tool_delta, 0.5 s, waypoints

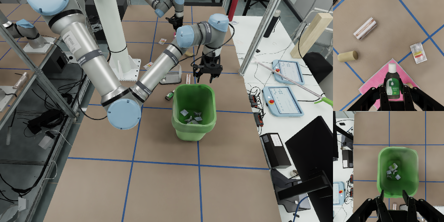R 192 647 636, 0 100 -1, -100 0 6, 61. L 107 921 1520, 2 100 2, -72 1 69, 40. Camera 1021, -1 82 57, 100 1 0

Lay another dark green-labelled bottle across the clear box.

R500500500500500500499 L655320502517479453488
